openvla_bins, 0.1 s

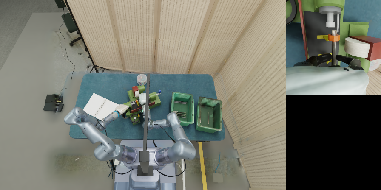R -13 38 1422, -12 18 98, -39 -91 12, 9, tips 1 107 99, -20 120 129, -26 79 87, -42 75 79, -59 69 78. L -120 163 1321, 43 60 68, 52 -78 36, 44, tips 4 87 123, 21 126 146, 30 69 105, 44 68 91, 58 62 77. Camera 1407, -2 -48 -88

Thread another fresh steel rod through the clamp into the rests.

128 129 130 128 128 128 0 128 128 128 128 128 128 128 128 128 128 128 128 128 128 128 126 129 128 129 126 130 127 128 128 128 128 128 128 128 128 128 128 128 128 128 128 128
